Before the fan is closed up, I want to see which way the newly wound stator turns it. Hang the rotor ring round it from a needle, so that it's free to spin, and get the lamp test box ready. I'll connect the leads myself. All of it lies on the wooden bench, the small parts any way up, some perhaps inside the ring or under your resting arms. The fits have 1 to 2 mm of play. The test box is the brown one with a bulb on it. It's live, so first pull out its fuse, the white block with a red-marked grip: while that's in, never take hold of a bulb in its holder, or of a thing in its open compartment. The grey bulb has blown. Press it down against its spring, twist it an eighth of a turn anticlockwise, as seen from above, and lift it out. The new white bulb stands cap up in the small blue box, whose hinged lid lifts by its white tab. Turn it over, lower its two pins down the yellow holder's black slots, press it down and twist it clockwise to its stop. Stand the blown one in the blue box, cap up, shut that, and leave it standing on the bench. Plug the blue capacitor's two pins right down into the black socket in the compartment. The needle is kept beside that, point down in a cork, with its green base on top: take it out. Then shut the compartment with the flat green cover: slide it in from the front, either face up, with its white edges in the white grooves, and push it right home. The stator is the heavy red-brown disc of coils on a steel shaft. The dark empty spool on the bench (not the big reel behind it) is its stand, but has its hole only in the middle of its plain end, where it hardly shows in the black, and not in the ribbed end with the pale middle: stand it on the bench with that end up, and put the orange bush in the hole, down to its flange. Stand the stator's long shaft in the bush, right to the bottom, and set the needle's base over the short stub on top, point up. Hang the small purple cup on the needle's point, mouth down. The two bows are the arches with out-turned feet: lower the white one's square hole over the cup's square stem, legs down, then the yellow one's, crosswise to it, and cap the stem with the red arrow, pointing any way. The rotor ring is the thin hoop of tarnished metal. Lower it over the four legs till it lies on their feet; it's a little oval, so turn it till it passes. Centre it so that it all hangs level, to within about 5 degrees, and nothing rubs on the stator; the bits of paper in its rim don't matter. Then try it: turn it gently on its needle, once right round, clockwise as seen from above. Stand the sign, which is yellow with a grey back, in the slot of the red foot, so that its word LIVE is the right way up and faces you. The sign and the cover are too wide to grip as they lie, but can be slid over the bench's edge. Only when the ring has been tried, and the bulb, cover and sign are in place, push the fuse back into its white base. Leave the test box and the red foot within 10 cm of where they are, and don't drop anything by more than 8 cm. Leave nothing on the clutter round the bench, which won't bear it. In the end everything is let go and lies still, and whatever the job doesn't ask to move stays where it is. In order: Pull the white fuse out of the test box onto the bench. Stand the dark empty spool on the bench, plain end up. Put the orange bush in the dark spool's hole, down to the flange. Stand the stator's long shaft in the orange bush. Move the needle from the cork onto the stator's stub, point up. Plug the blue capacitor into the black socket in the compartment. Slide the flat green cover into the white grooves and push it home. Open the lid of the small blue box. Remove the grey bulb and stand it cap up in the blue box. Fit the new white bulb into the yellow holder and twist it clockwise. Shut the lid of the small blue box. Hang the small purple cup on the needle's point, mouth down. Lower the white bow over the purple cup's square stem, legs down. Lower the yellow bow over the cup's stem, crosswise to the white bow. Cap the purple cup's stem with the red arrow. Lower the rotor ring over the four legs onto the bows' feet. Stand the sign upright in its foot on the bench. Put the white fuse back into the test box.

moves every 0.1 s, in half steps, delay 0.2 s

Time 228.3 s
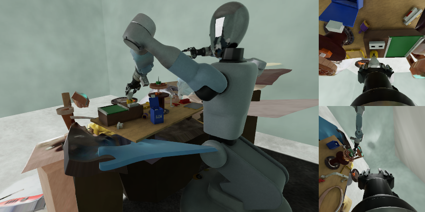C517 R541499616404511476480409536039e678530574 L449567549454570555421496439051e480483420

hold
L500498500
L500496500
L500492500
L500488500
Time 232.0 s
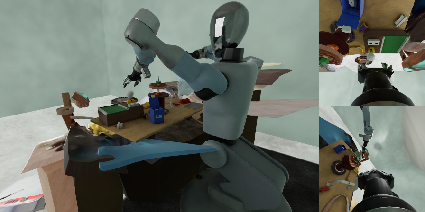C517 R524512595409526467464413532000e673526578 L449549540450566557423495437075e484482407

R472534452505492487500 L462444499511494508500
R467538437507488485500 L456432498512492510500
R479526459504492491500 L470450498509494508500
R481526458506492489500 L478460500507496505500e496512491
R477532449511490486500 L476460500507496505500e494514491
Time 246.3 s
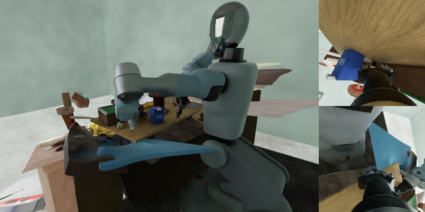C517 R520593490471590467423458452000e603498586 L478601527523541588404522515034e474524390

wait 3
R487480516499504504532 L498482502
R474460532497508506532 L498468502
R458436549496516509526 L500446502
R448422560496520511508 L502434502504500503490
R444416563495520513500 L504420503512504512490
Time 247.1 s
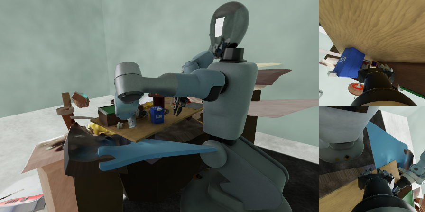C517 R515583497465588467421453459032e610497587 L477595527523542588403522515034e476524386

R443416565495520513500 L506414501519506520490
R445416565496520511500 L508410499522506522490e527518454
R445416565496520511500 L511408498524506525490e529524454
R443416565495520513500 L512410500524508525490
R445416565495520513500 L512414502524508525490
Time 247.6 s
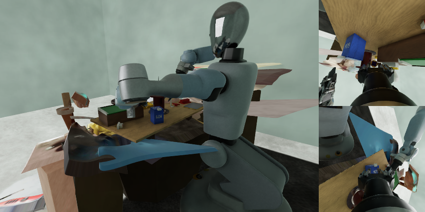C517 R502564512452583471421445474032e619496587 L477576527520532593402502520034e480524379

R447416565496520511500 L504416509524508525490
R445414565496520511500 L498420512524508523490
R445414565495520513500 L490428519524508525490
R445414565495522513500 L484438521524508527490
R455428557496518509500 L482454519518504524490e489506514
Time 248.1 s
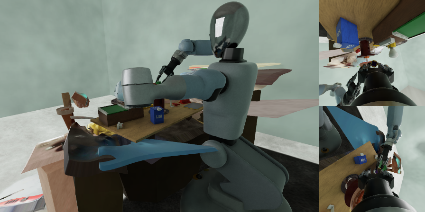C517 R488542529438576477424435490032e623493586 L477556529521515597406475524034e483526375

R461440546497514508500 L481468513513502519490e492510509
R466448540497512508500 L488472510511502516490
R479464527497508506500 L492484509508502512490
R478466529497508506500 L494466509514504515490
R471458533497510506500 L492446509520504522490
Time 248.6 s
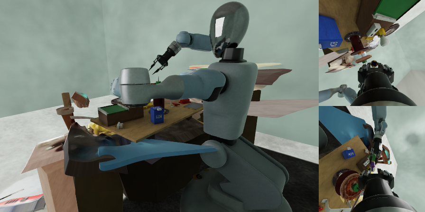C517 R479527541431570483429430501032e622491585 L473546533521506597413456522034e481526378

R481468523499508504500 L495452507515502517490
R495488507 L499474504507502507490
Re497508504 L504486503503502505490
Re497508506 L502490502503502505490
R500504500 L504490501
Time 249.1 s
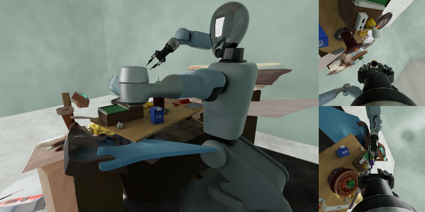C517 R476521545428568486431428505032e621490585 L472537534523498597420443518034e479525380

R502504502 L502492500504500503490e500512500
L502492500503500505490e500512500
L502498500
hold
L504504499
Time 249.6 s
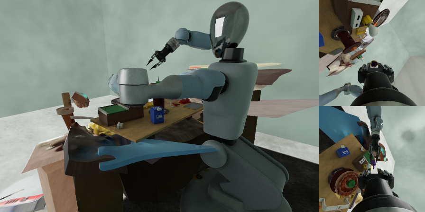C517 R476521545428568486431428505032e620491585 L471535535523496597421441516034e479526380

L502504498
L504504499
L504504499
L504504499
L502504498
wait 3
R486510497
R474522495
R471526493498498500500
R476522498
R480516500
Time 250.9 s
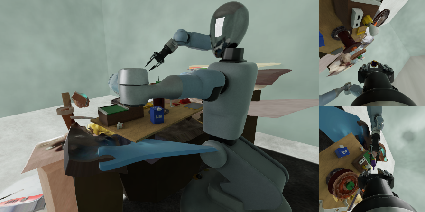C517 R472525544428568485431428505032e617491585 L472535534524496597421441517034e479526380

R484514499
R486512499
R492506501
R492504501
R490506500
